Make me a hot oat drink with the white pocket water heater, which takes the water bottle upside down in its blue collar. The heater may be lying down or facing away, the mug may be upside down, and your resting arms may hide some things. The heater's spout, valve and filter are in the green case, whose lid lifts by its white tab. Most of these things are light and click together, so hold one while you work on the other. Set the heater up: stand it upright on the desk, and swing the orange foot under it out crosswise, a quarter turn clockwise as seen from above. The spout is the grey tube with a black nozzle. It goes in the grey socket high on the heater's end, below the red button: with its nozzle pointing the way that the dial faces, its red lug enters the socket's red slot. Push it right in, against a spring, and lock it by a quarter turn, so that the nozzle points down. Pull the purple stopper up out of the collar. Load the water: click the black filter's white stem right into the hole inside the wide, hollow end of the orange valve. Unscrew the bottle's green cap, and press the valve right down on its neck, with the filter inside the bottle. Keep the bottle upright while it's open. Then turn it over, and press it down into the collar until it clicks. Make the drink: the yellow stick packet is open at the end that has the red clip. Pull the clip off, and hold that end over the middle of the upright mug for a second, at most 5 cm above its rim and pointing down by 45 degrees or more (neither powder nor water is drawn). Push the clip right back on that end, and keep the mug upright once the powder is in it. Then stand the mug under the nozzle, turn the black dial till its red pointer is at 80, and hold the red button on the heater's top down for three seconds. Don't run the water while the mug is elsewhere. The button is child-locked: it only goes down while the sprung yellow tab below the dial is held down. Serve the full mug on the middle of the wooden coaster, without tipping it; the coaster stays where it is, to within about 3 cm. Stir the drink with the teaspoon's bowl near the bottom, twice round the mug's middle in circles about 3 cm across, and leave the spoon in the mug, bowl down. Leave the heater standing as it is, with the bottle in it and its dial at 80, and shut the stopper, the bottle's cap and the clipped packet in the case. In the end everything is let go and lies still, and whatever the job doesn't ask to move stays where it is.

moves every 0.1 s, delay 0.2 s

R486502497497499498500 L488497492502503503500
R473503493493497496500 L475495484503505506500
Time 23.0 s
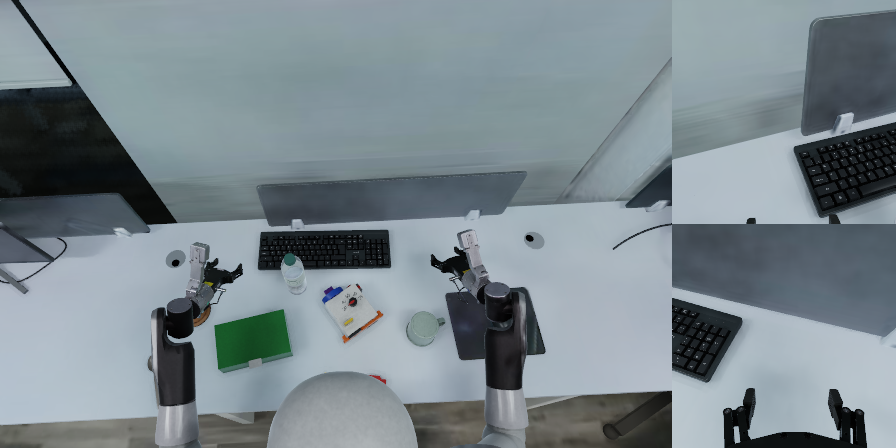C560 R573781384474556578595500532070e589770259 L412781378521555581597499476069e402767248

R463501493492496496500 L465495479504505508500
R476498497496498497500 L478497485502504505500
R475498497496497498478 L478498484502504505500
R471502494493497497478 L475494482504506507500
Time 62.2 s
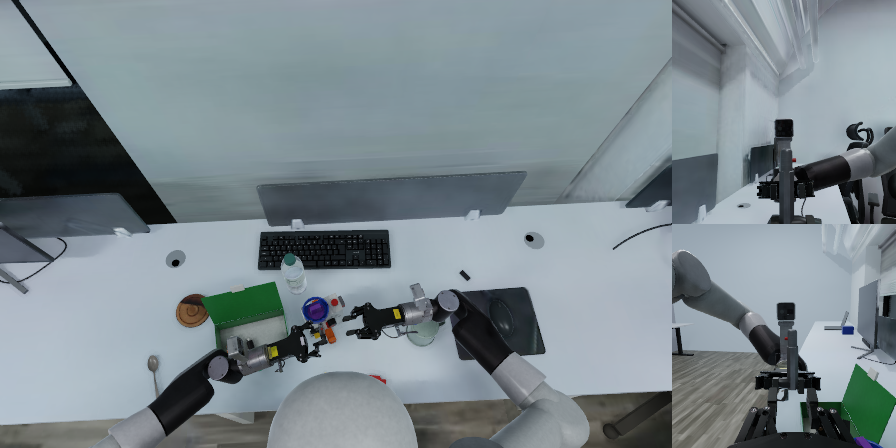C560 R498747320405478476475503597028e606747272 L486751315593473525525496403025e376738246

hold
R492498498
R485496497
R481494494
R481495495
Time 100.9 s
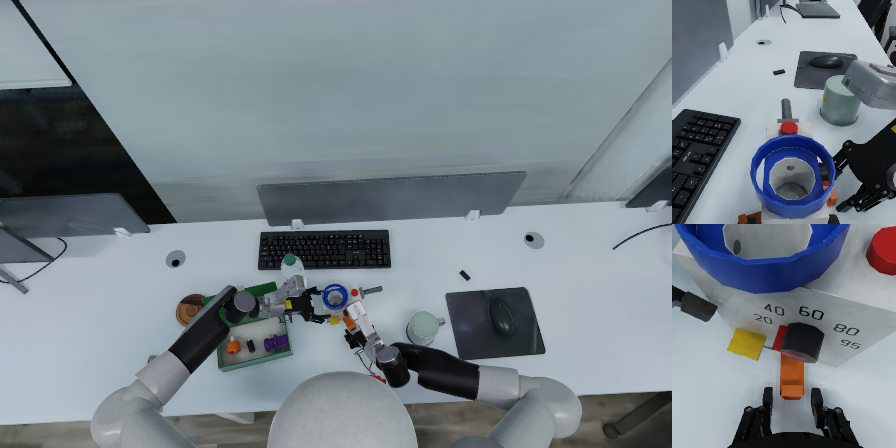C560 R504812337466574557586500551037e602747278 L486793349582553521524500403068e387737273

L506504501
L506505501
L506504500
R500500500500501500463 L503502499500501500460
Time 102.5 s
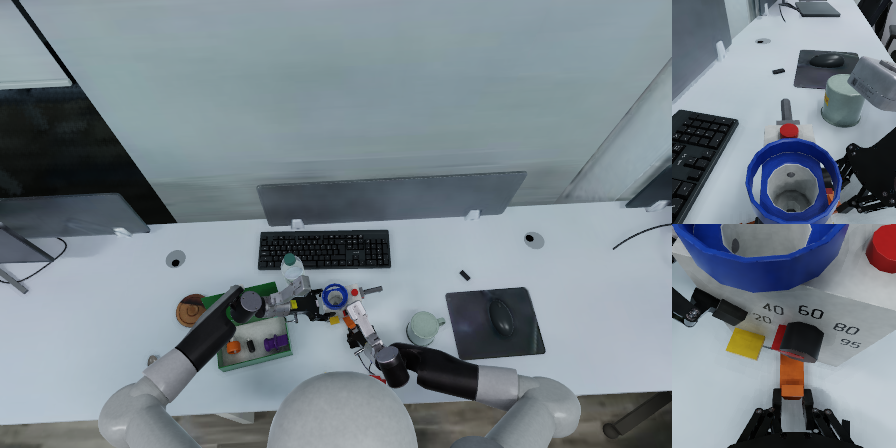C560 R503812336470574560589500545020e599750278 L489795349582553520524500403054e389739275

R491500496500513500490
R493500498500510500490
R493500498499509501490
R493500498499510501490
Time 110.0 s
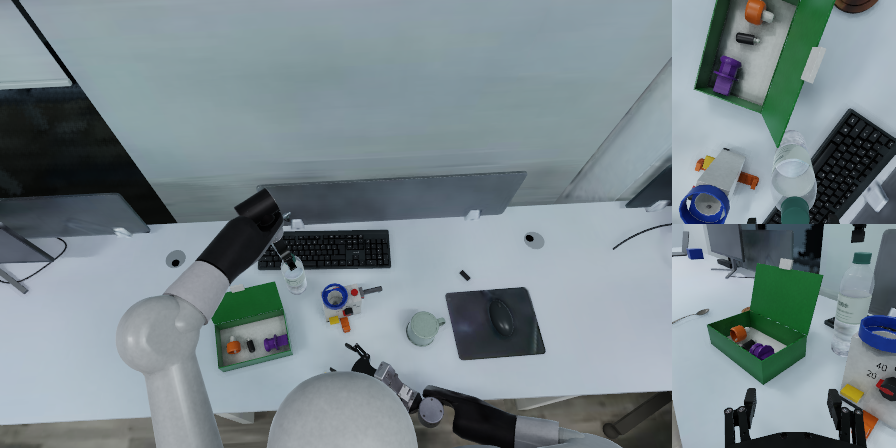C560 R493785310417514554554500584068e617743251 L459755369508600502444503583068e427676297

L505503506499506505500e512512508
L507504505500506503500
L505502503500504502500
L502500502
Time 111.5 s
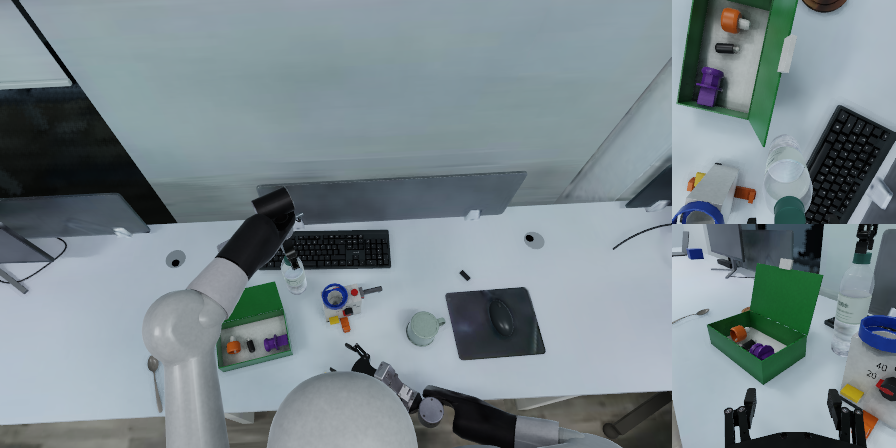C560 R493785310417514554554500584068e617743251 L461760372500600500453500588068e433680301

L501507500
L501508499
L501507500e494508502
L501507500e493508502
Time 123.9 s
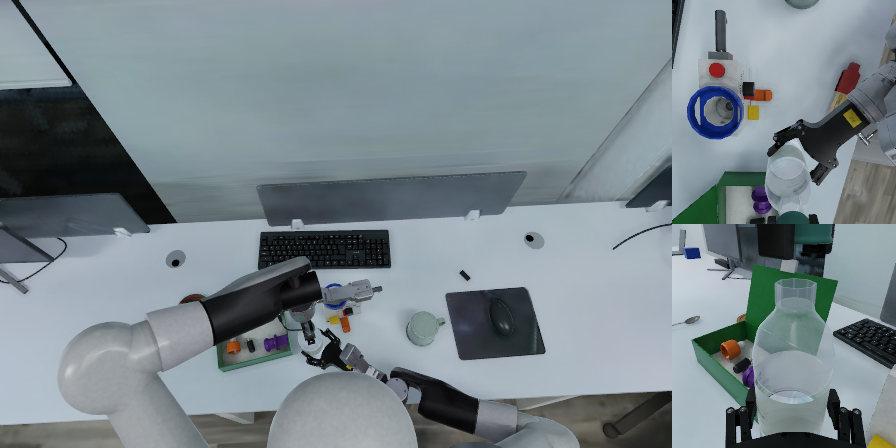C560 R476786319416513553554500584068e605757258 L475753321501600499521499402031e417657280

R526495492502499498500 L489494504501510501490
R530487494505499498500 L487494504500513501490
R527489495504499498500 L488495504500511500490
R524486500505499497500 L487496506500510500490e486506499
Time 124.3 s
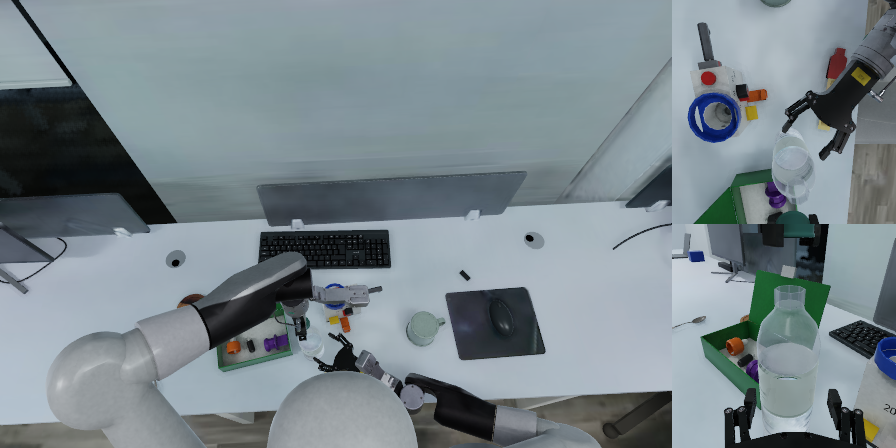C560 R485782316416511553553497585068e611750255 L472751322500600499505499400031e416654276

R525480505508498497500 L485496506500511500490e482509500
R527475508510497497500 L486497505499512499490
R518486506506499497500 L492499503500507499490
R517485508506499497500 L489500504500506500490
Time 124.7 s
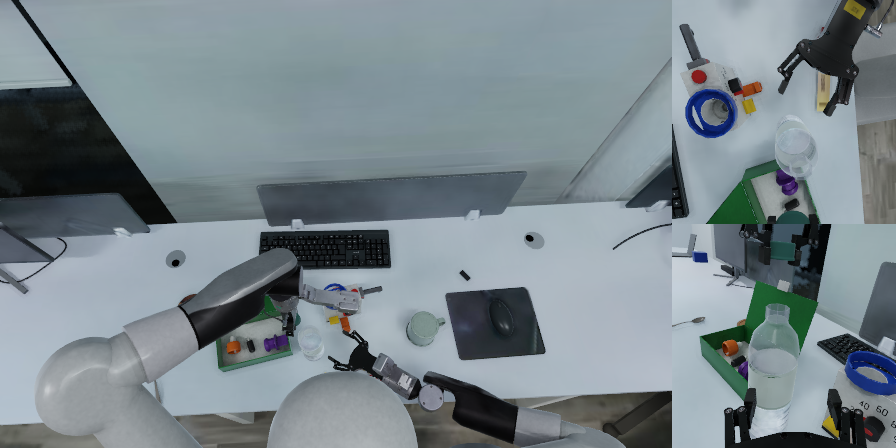C560 R495773317414508551550486586068e619738253 L466749324500600499488499401031e412655275

R519478509509498497500 L485500505500510500490
R524473512511498497500 L482500507500512500490e484509498
R516484507507499498500 L488499505500507500490e486509500
R517485508507499497500 L490502503499507499490
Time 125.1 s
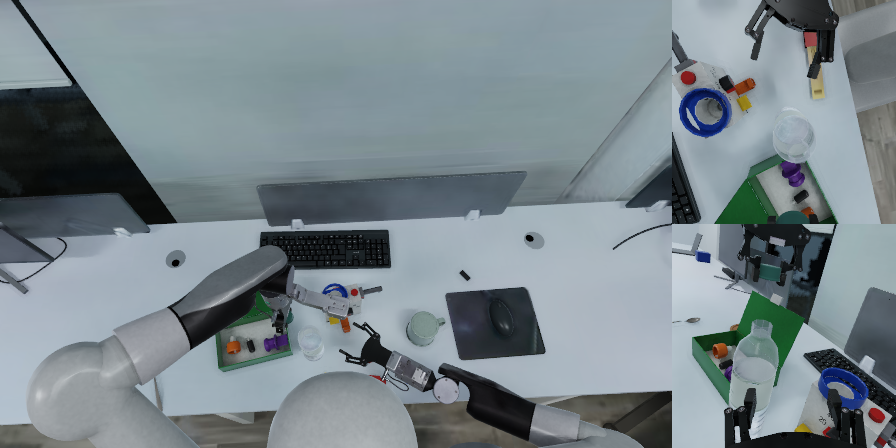C560 R502764320413504549547475585068e622729252 L460749327499600500475500403031e408657274

R520478510509497497500 L486504505500510499490
R525473513511497497500 L482506506500511499490
R517485510507499497500 L488504503499507500490
R517487513508499497463 L487507504499508500490
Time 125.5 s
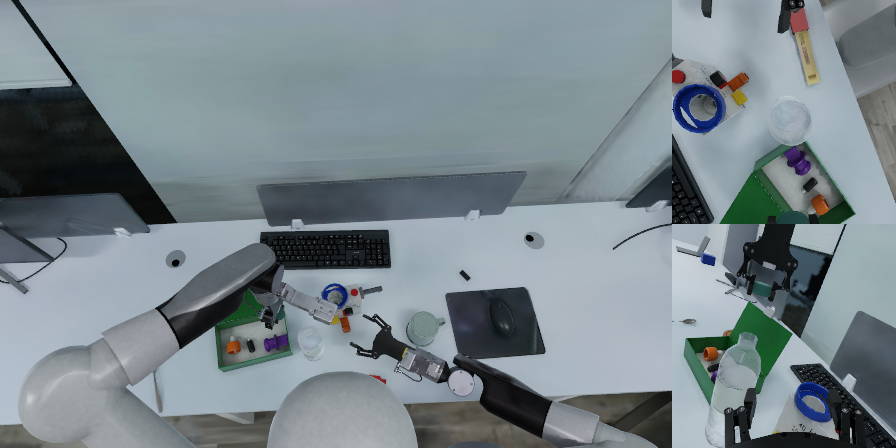C560 R508756322411501546543465583068e624722250 L456750328500600500462500407031e405659274

R520481516511498497463 L483510506500512500490
R522482518512499496474 L482511505499511500490
R520485519513498496492 L483519505499512500490e486517505
R519487522514497496500 L482528506500514500490e484522508
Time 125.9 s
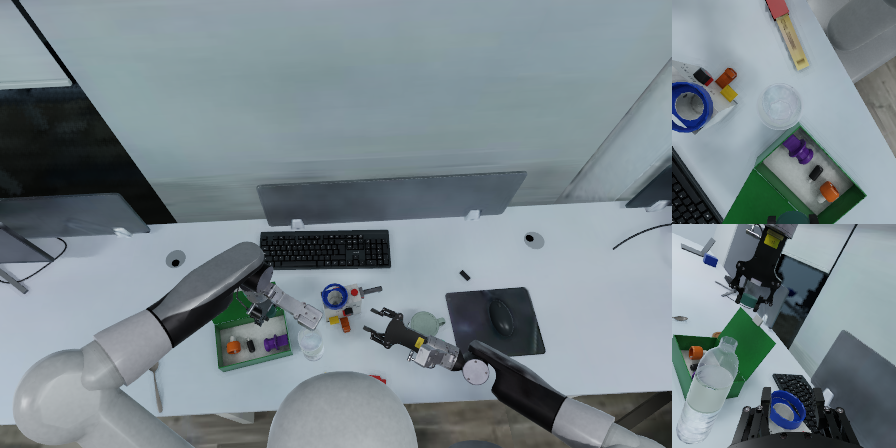C560 R514749327410498544540453579033e625717249 L450752331500600500449500414031e401662274

R515490520511498497500 L487525502499510499490
R511493518510498497500 L492527500499508499490
R510495519511498497500 L493534501499509500490
R511494522512498498500 L492540499498509500490
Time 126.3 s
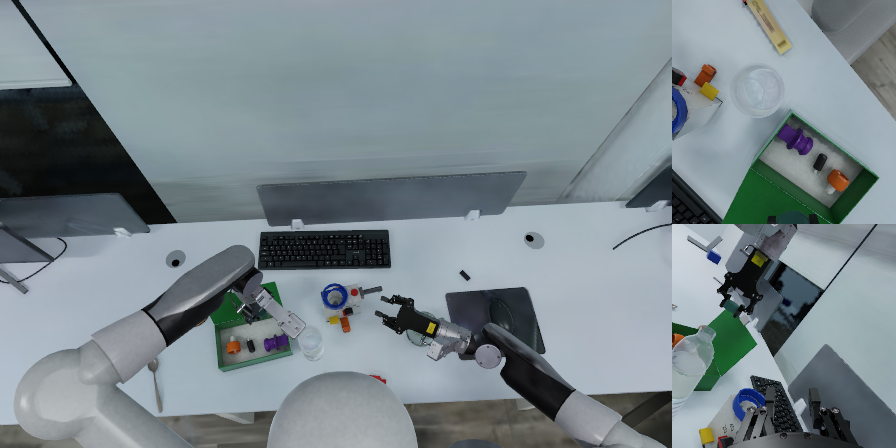C560 R520744334408495538533437571032e625719250 L444763333500600501435501424031e397669277

R508496514507499499500 L495525499499506500490e491522508
R506497514507499498500 L495525499499505500490e489524507
R505498516510498497500 L498532500499507499490
R506496521512498498500 L496539499499508500490
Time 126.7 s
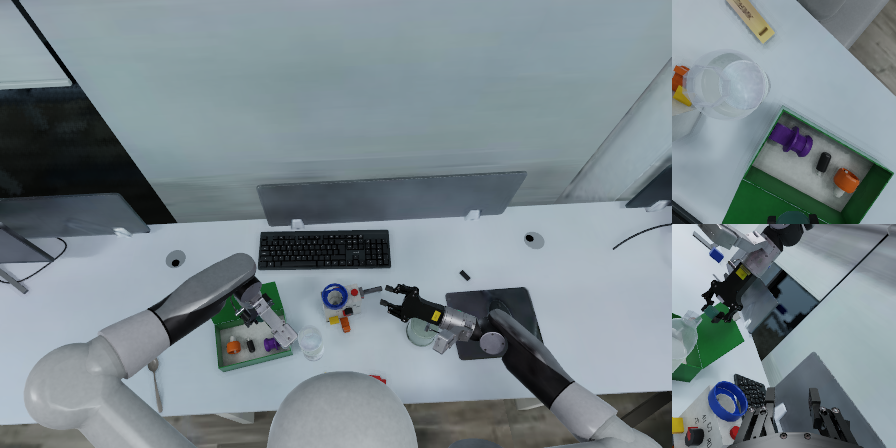C560 R522743338406493535529429564032e624723253 L442773334500600501428500430031e395674280

R505497514507499499500e495516507 L496525499499504500490
R502498515508498498500e493518509 L496525498499504500490e493523506
R499501517510497497500 L496532501500507500490e493529507
R498498520511498498500 L497537497498507499490
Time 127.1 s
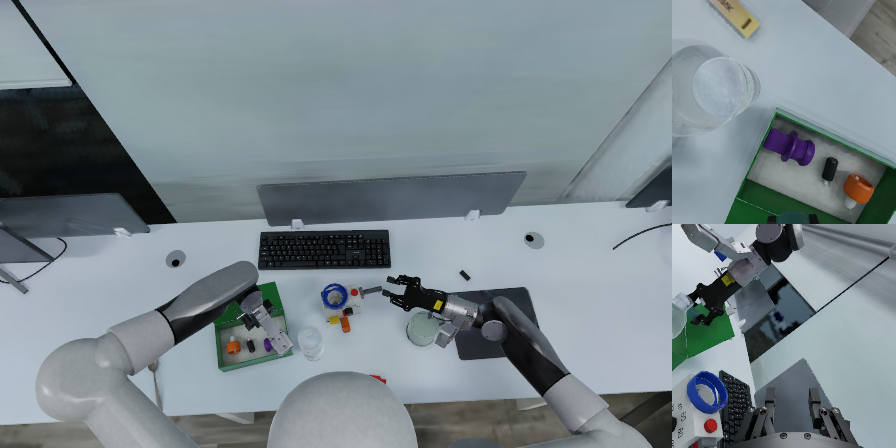C560 R523742344405491530525420555032e621729257 L441784335499600502422500437031e394681283

R494497522514497498500 L498535498499505500490
R489499524517496497500 L497535499499504501490
R483499526518496497500 L497535497499503500490e498529506
R480498527517496498500 L498534497e495531504
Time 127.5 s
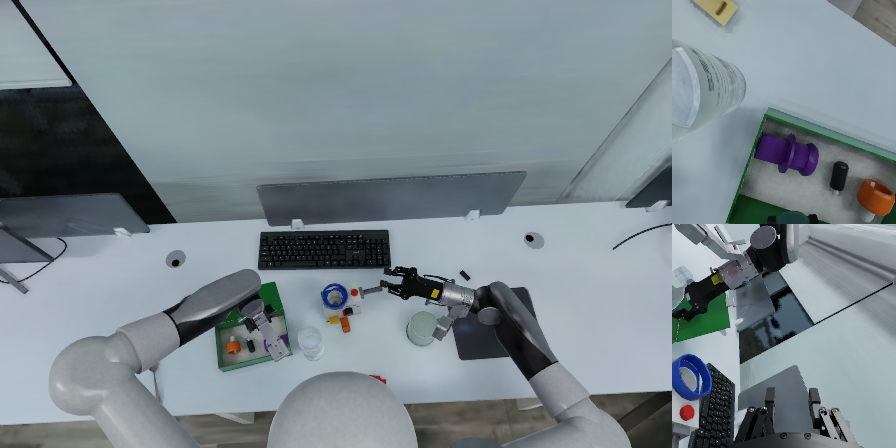C560 R521743351403491522517409539032e615738266 L440798335500600501418500443031e393691286

R476499525517496498500 L500534496
R474499522518496497500 L501533498
R470500518518496498500 L500520498499501501514
R468500517517496498500 L499508497499501501511e498512499
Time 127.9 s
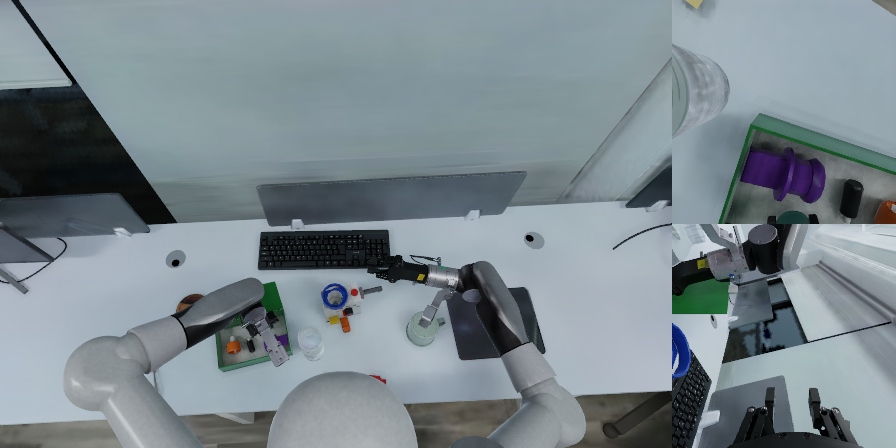C560 R511744360401492513510402515032e602746277 L439810335501600501417501444031e393699287

R469500512514496499500 L499486499499501500509e492503493
R472499508512496499500e481493521 L500472498
R474503506511497498500 L500463500500501500500
R484501505507499498500 L500475501
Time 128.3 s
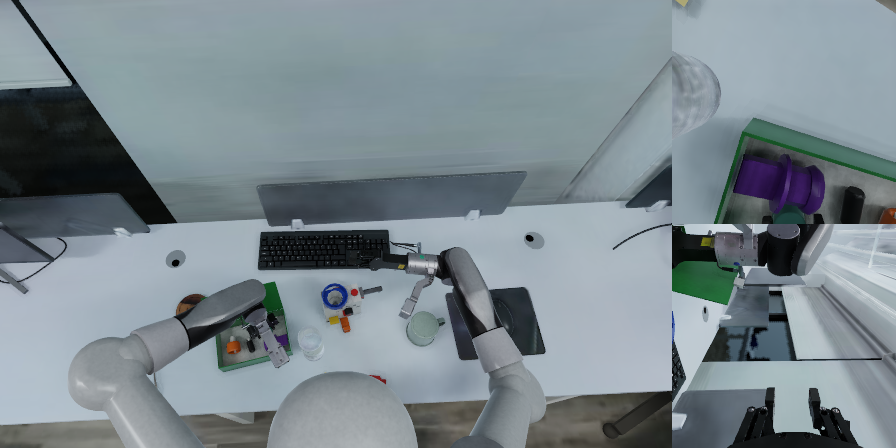C560 R499745364400493505507400493032e590750287 L439807334500600499416499445041e392700287

R480501505508498499500 L491484495499506504509
R472505506513497497500e484488518 L482486487497510507509
R472501503510497499500e489483518 L483488490498509506506
R477503503509497497500 L481494489498508506500e497488494
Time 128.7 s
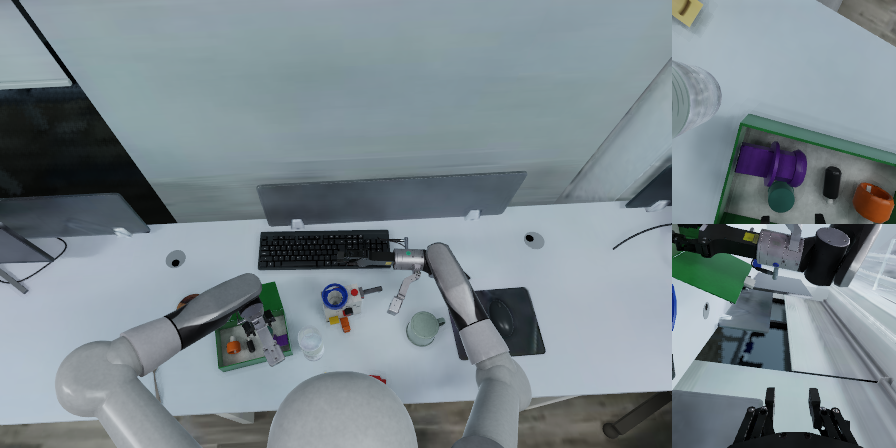C560 R488747366400495500504403478032e583748293 L435798331493600497412493453048e390695284

R479505505510498497500 L478498486497508506500e497490493
R479503504509498498500 L478499486498507506500
R483502504507498498500e491486511 L482499488498506504500
R489501503504499499500e496487509 L489500491498504503500
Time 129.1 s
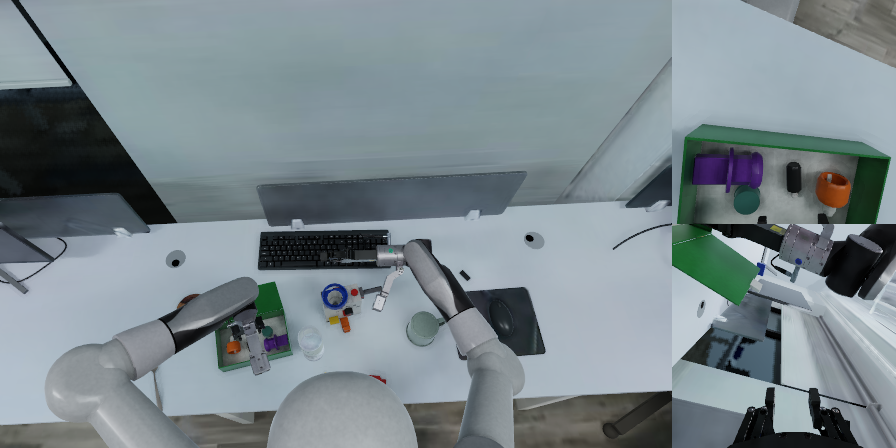C560 R481748366400499497502406466032e579744297 L428797327486599496409485462049e389692282

R497501503 L490500494499504503500
R501501502 L491500494499505504500
R502501502 L491500494498504503500
R502501502 L493500495498504503500
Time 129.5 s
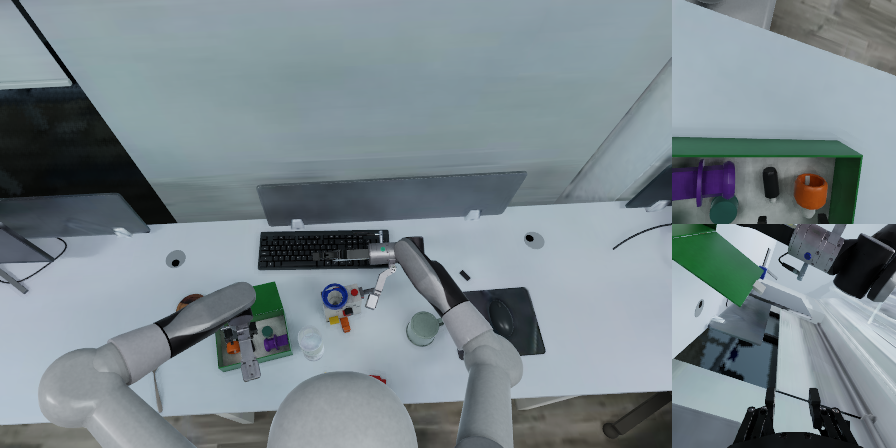C560 R477748367400500495502407463032e577741300 L423796324480598494407480469049e388691281

R501501502 L493500496499504503500
R502501502e504491503 L493500495499504503500
R502501502e505490503 L493500494499504503500
R503502503 L495501496499503502500
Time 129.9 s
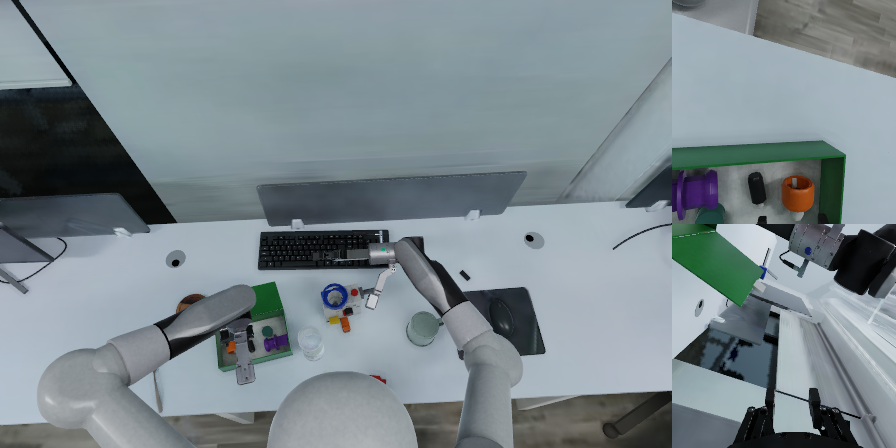C560 R477748367400499495503407464032e577741300 L421796323477597494407476474049e388691281

R502500502 L498501498
R502500502
R502501502
R502501503
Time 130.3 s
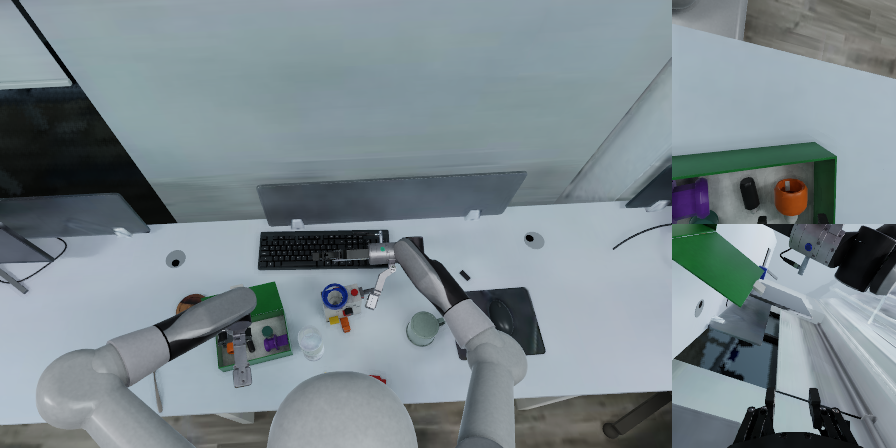C560 R477748367400500495502407463032e578739300 L420796322475597494406474476049e388691280

R502501503
R502501502
R502501502
R502501502
R502501502
R502501502
R502501502
R502501502
R502501502
R502501502
R501500502
R501500501
hold
L496511501
L493520502
L495517500
L496514500
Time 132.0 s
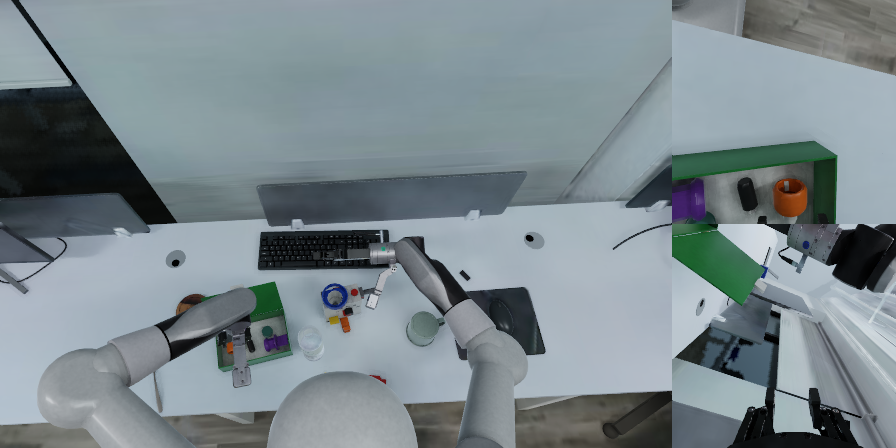C560 R478749367400500496502407463032e578739300 L418800323475597494406474476049e388692281

L496514500
L496514499500501500500e497513500
L499508499e496511499
L500507499
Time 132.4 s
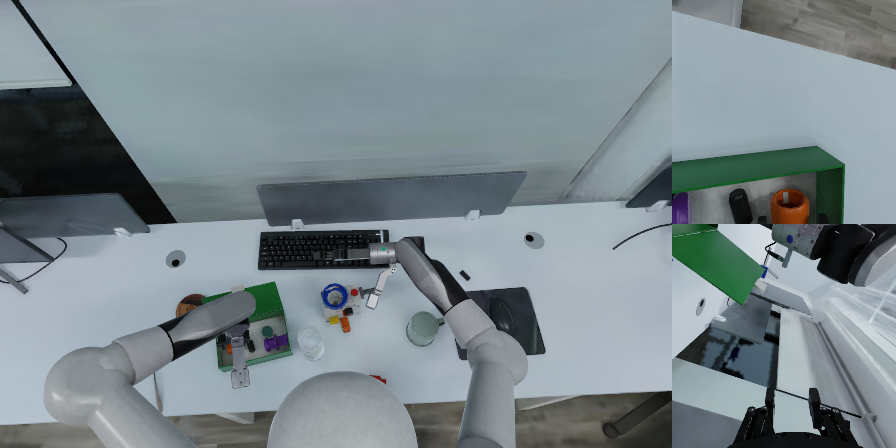C560 R478749367400500496502407463032e578739300 L416806323474596494406473478049e388696282

L499507500
L499507500
L499507499
L498507499
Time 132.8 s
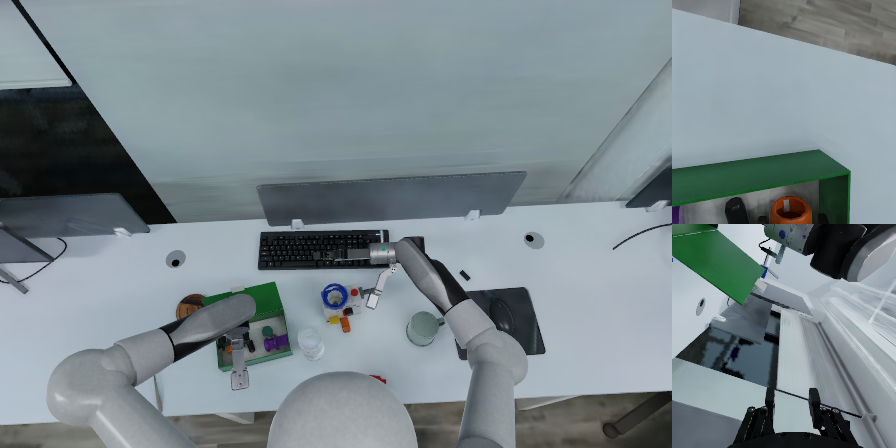C560 R478749367400500496502407463032e578739300 L416809323474597494406474477049e387698282

L498507499
L499505500500499500460e498507499
L499502500499499500460e498506499
L500500500500500500460
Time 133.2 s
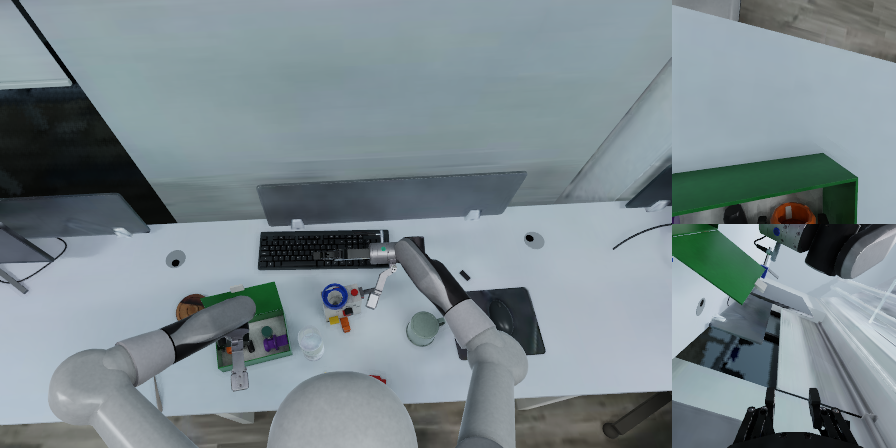C560 R478749367400500496502407463032e578739300 L415811322474596494406474478041e387699282

L500500500500500500460
L500500500500500499460
hold
hold
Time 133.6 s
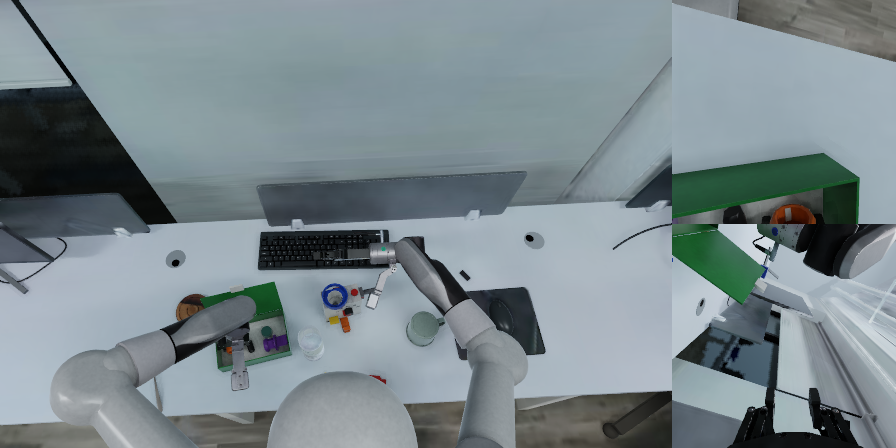C560 R478749367400500496502407463032e578739300 L415811322474596494406474478041e387700282

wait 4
L504484501
L509467502
L512454507503502497490
L512452508504503494490
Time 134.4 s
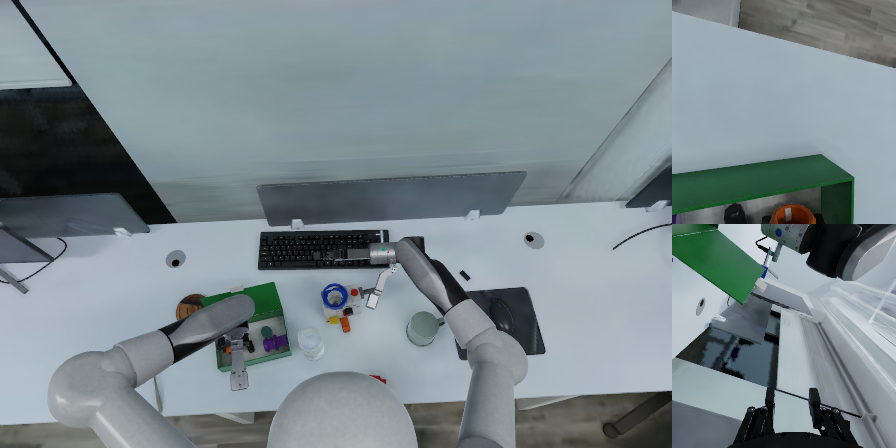C560 R478749367400500496502407463032e578739300 L417803322475597493406474478041e385697279

L511448509506504490490
L512444511507506488490
L512443512508507485490e484483465
L511443513509507484490e486487465
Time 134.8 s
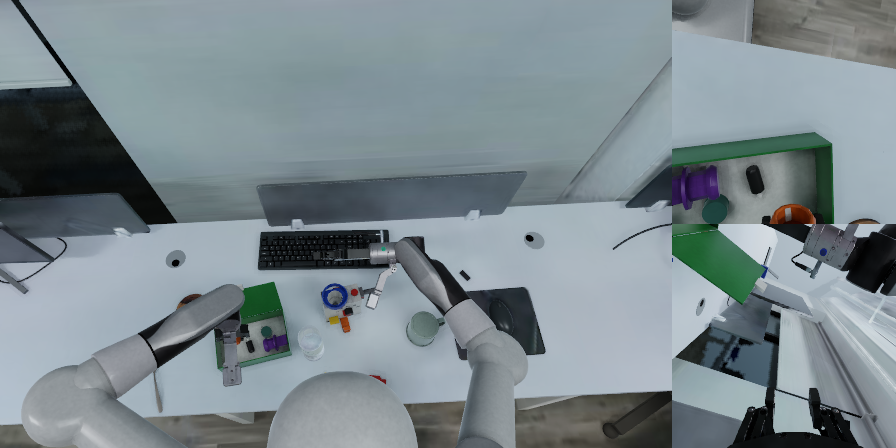C560 R478749367400500496502407463032e578739300 L422783325490599501402490484041e380691269

L511448513509507485490
L514453514509507485490
L518462517508506484490
L519468519508506483490
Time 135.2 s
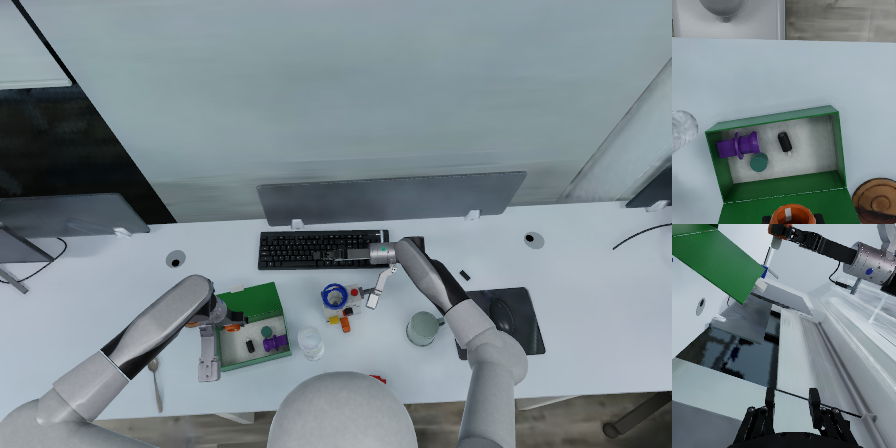C560 R478749367400500496502407463032e578739300 L427766329510599510401511494041e376689260

L521478521508506484490
L523485522507506484490
L526490522506506484490
L527493523506506484490
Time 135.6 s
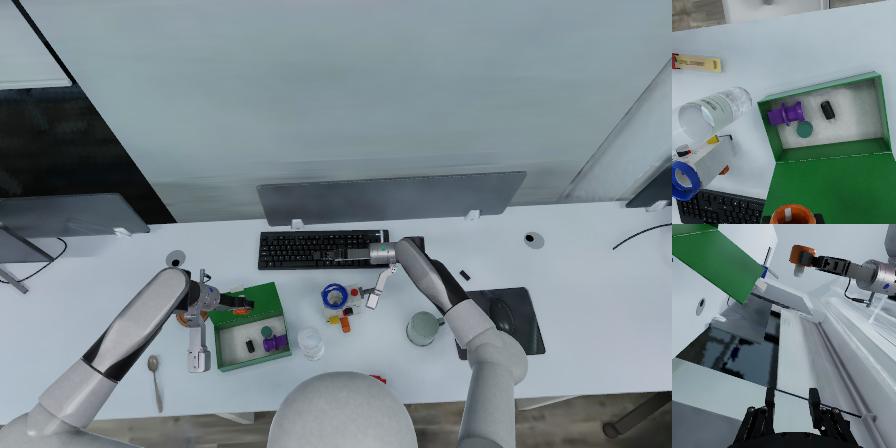C560 R478749367400500496502407463032e578739300 L436756337535592519406534505041e374691258

L518497513504504491490
L518500513503504491490
L526498520505505487490
L520501516503503490490
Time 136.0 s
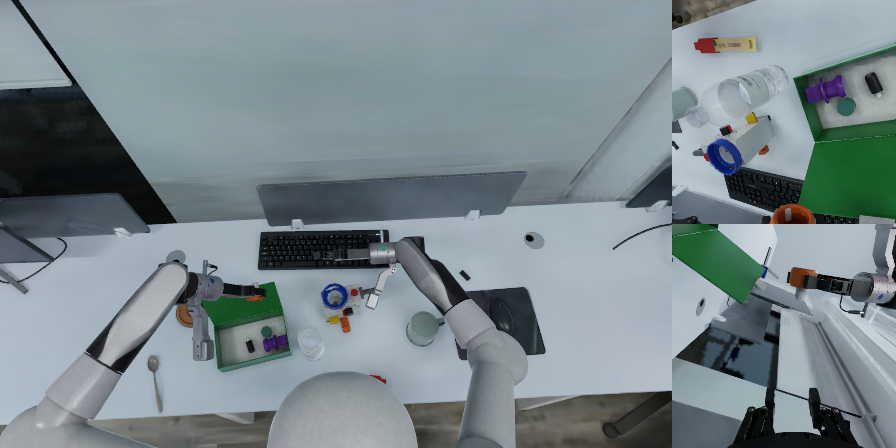C560 R478749367400500496502407463032e578739300 L446753345554581523416552515041e375695262

L520502516503503490490
L524500519504504488490
L521502515502503490490
L518501513502503490490
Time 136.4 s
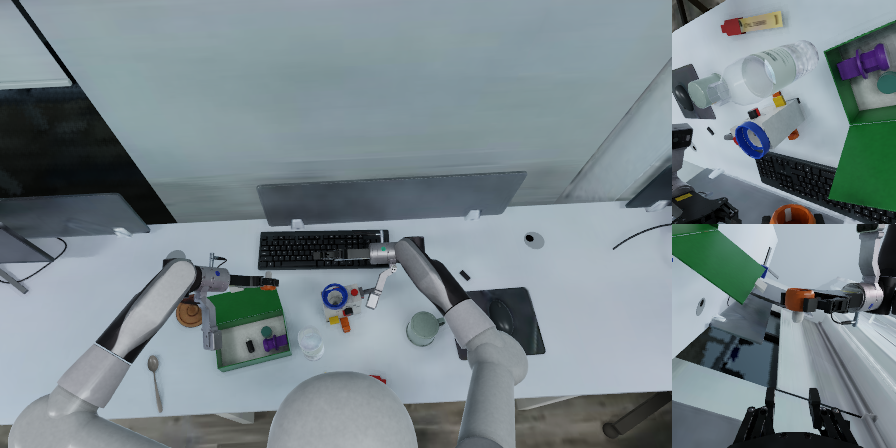C560 R478749367400500496502407463032e578739300 L453753352566571524425563521041e376698266

L516499513503503489490
L515501511502502491490
L511501508501501493490e505501509
L510499507502502494490
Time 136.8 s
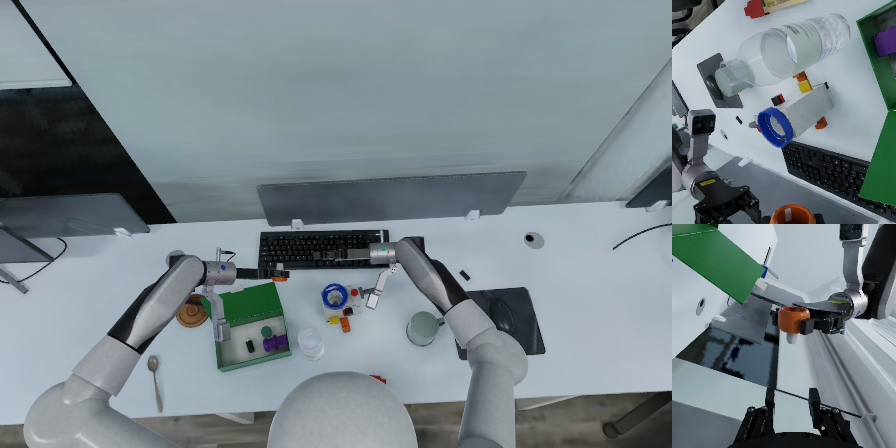C560 R478749367400500496502407463032e578739300 L459753357576560523435572526041e378702271

L507499506502501495490
L508499505501501494490
L508499505501501494490
L508499506501501495490
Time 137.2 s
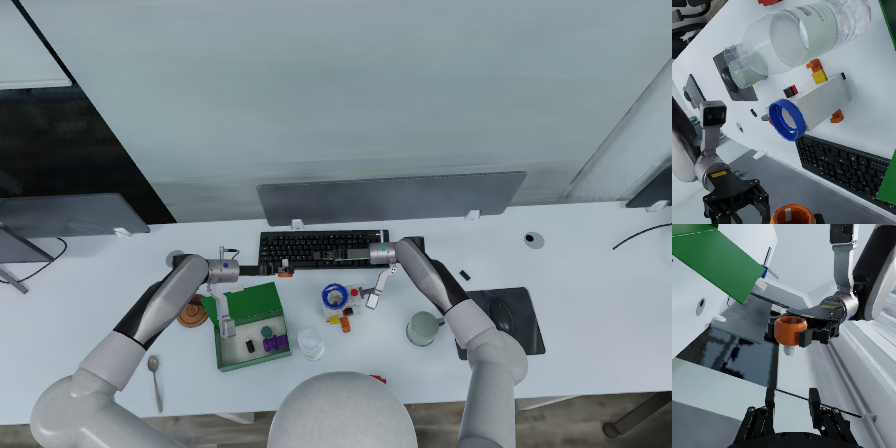C560 R478749367400500496502407463032e578739300 L463753359582552523443577528041e380703273

L508499505501501495490
L506499504501501496490
L504500501
L502499501
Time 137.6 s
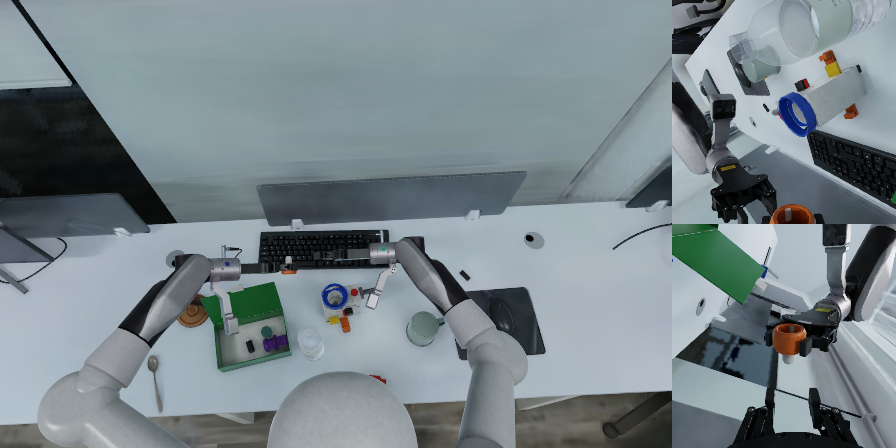C560 R478749367400500496502407463032e578739300 L465753361585547523448580530041e381704275

L502499500
L502499500
L502499500
L502499500
L503499500
L503499500
L502499500
L502499500
L502499500
L502499500
L502499500
L502499500
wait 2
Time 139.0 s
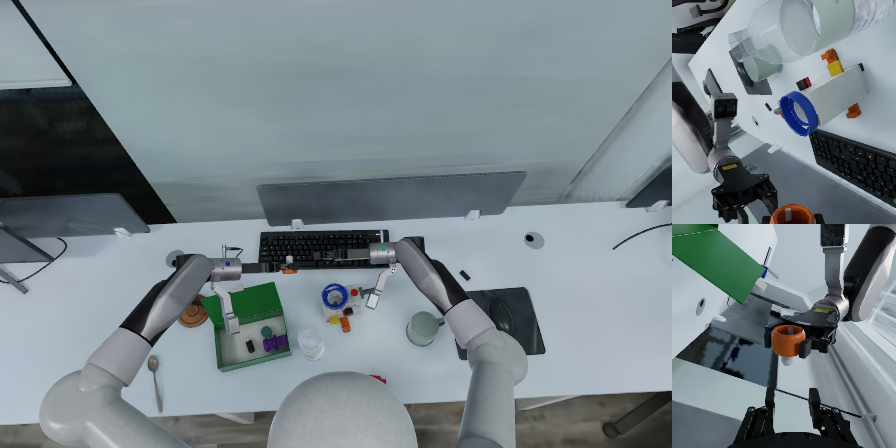C560 R478749367400500496502407463032e578739301 L465752361586547523448580530041e381705275

hold
R488501498
R476503496
R479501495
R483501496
R482501498
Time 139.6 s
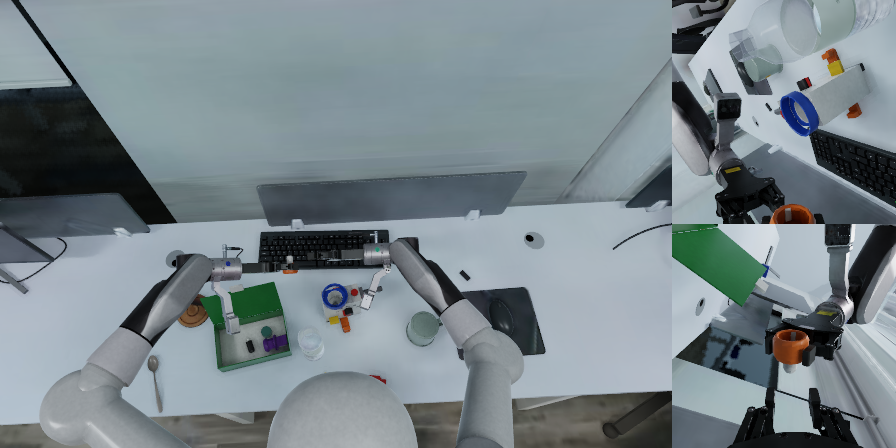C560 R472749367400500496501407463032e575740301 L465752361586547523448580530041e381705275

R480501497
R483501498e492497504
R487501499e494495504
R492502499
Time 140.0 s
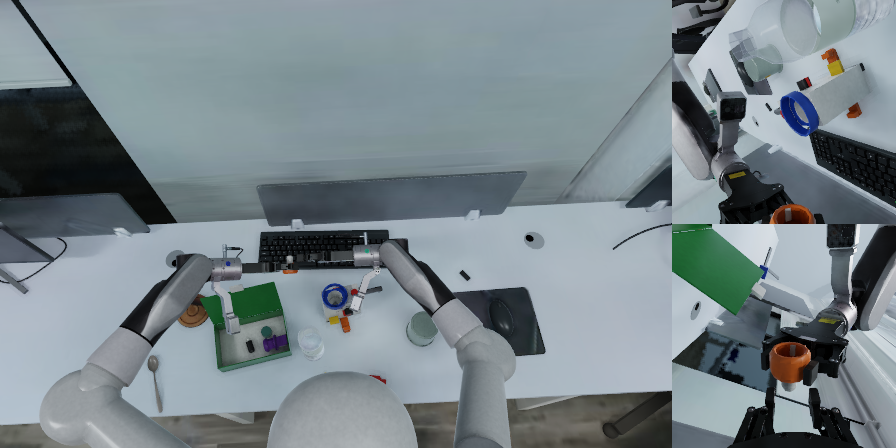C560 R466749366400499496502407463032e572740302 L465752361586547523448580530041e381705275

R493501499
R493501500
R491500499
R491500499
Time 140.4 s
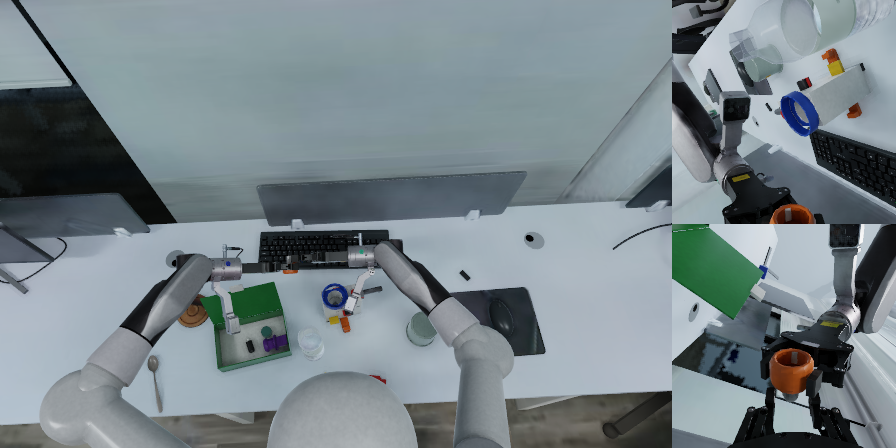C560 R462749366400500496502407463032e570739303 L465752361586546523448580530041e381705275

R491500499
R494500500
R496500500500500500468
R498500500500500500468
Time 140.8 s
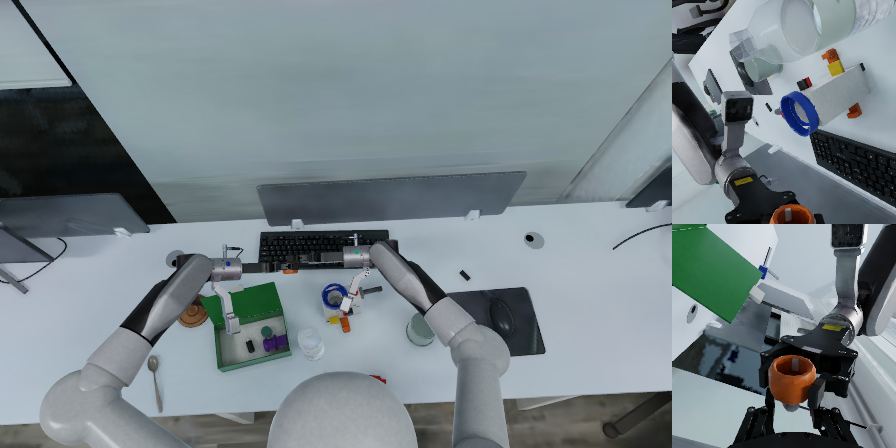C560 R460749366400500496502407463027e569739303 L465752361586547523448580530041e381705275

R499500500500500500479
R499500500500500500484
R499500500500500500484
R499500500500500500484
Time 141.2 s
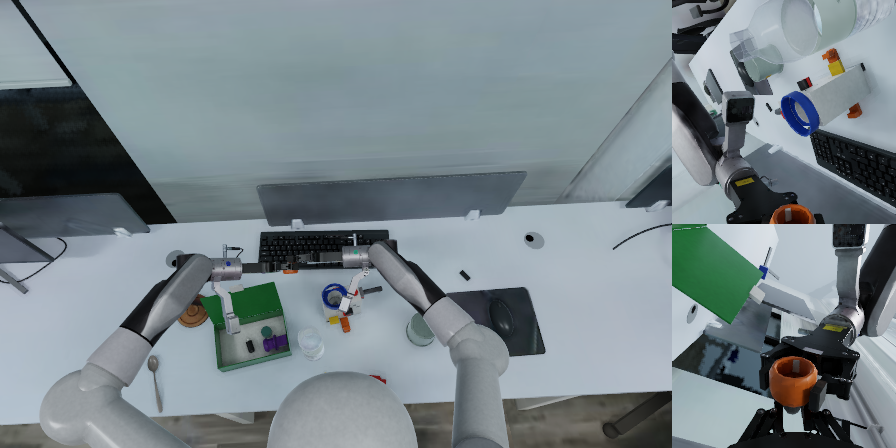C560 R460749366400500496501407463016e569739303 L465752361586546523448580530041e381705275

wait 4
L500500500500500500514
L500500500500500500513
L500500500500500500512
hold
hold
hold
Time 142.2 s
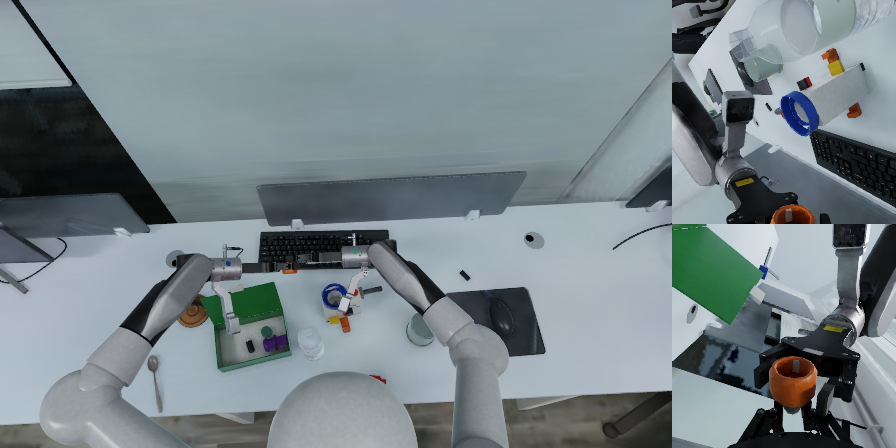C560 R459749366400500496501407463016e568739303 L465752361586546523448580530053e381705274

hold
L487495495
L474489490500499501500
L476490493
L478498488499495502477
L476505480498492503477
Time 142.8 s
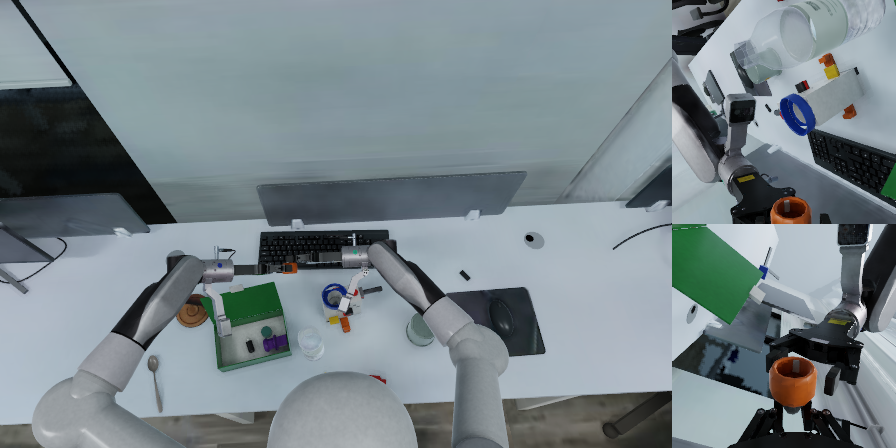C560 R459749366400500496501407463016e568739303 L459750359585547524447580530053e378704269

L474506479498491503484
L478510477498490503500
L480515475498489504500
L481516474497490504500
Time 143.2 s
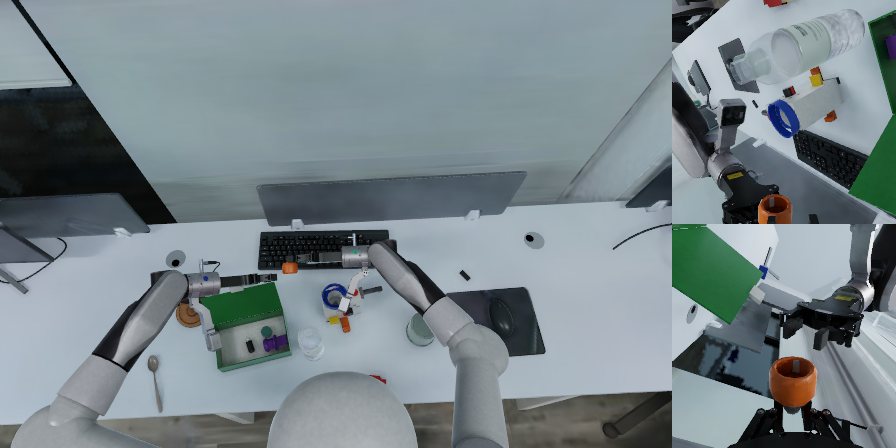C560 R459749366400500496501407463016e568739303 L450752351579552532441578521031e373704258

L490508486484484495500
L497502495482485491500
L499501499478483488500
L498501499482486491500
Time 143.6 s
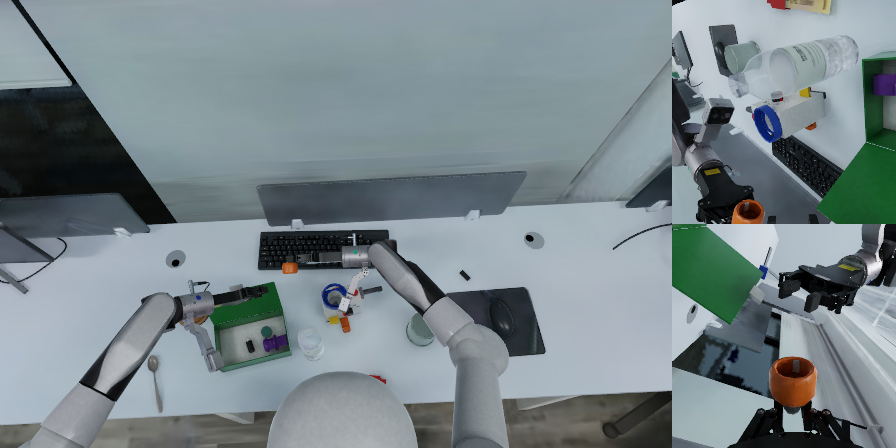C560 R459749366400500496501407463016e568739303 L446756345574555538444582490031e369705248

L498502498475482488500
L499500499465474482500
L499502499459471480500
L499501499460471480500
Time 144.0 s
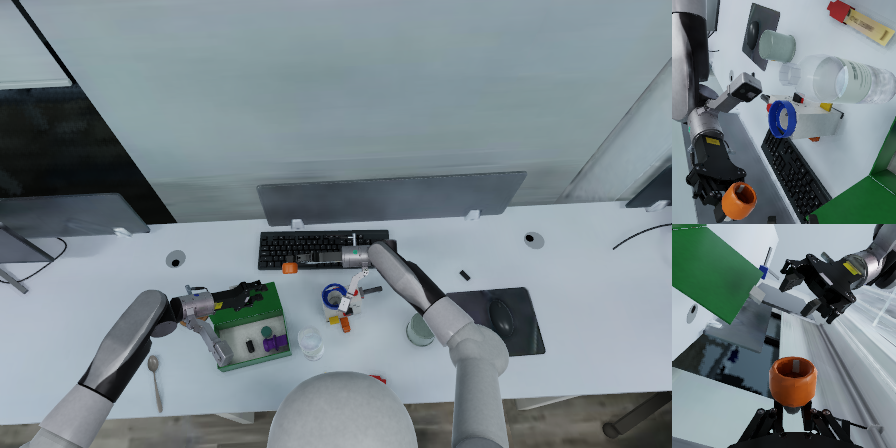C560 R459749366400500496501407463016e568739303 L446756345574555538474576441031e369705248

L499501499460471480500
L500501498460471479500
L499501499460470479500e499506497
L499502499460470480500e499507498
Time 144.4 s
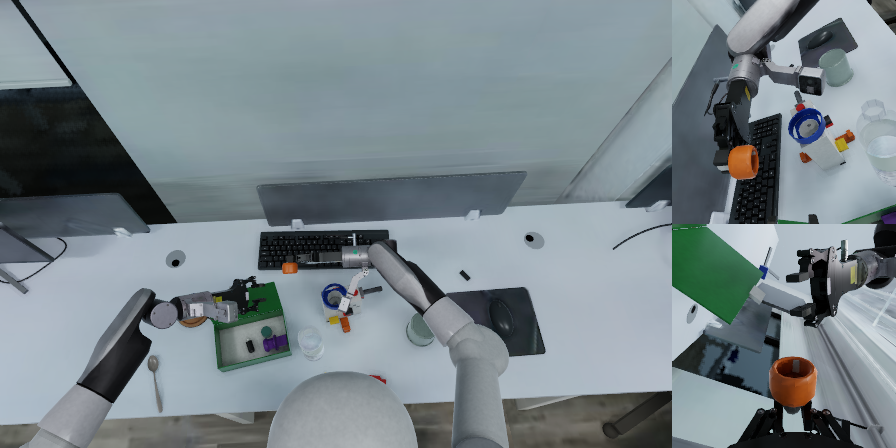C560 R459749366400500496501407463016e568739303 L446756345575555538520536409031e369705247

L500502498459471480500
L499502498459471480500
L499501500460470480500
L499502500461470480500
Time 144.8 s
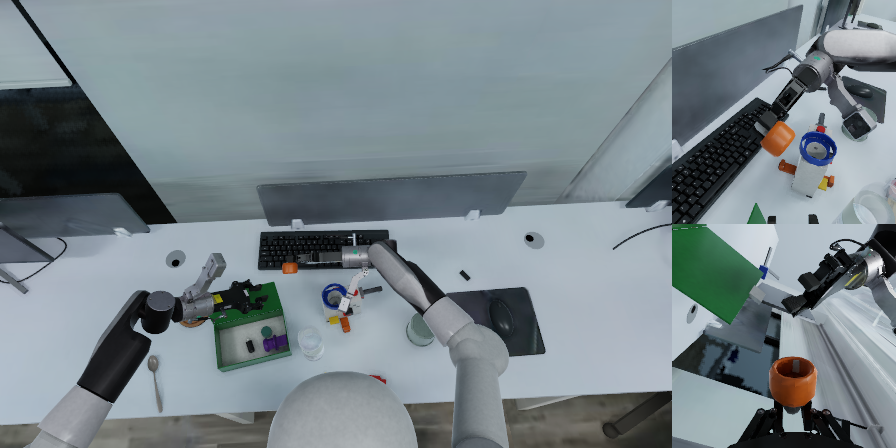C560 R459749366400500496501407463016e568739303 L446755345575555537559469426031e369706247

L492513496476477494500
L483524492489484508500
L482525488494486511500
L482524488494486511500
